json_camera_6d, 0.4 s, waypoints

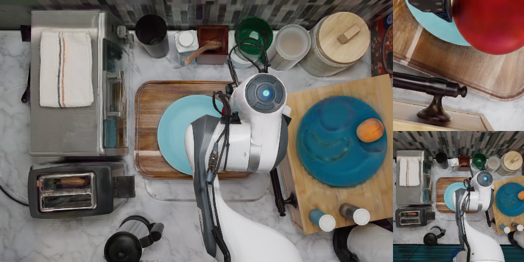R 109 -46 927, -1 5 100, -35 -94 4, 83. Camera 1082, 0 -4 -100
{"arm": {"position": [0.109, -0.046, 0.927], "rotation": [-0.938, 0.346, -0.025, -0.347, -0.937, 0.041], "gripper": 0.083}}

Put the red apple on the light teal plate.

{"arm": {"position": [0.002, -0.047, 0.995], "rotation": [-0.939, 0.344, -0.021, -0.345, -0.938, 0.039], "gripper": 0.043}}
